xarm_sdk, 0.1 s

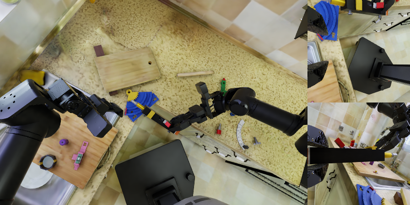R 326 -93 109, -8 98 -16, 43 -11 -89, 32. L 429 121 154, -37 -33 -87, -44 89 -15, 55. Camera 363 79 799, 13 -20 -97, -36 -92 14
right.set_servo_cartesian([326.1, -93.2, 108.8, -100.3, -24.7, 9.1])
right.set_gripper_position(294)
left.set_servo_cartesian([428.7, 121.0, 153.6, -170.4, -27.8, -158.3])
left.set_gripper_position(507)

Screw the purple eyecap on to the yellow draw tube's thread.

right.set_servo_cartesian([323.9, -100.3, 110.7, -100.7, -26.2, 10.8])
right.set_gripper_position(0)
left.set_servo_cartesian([429.8, 137.0, 149.7, -171.3, -26.7, -156.8])
left.set_gripper_position(518)
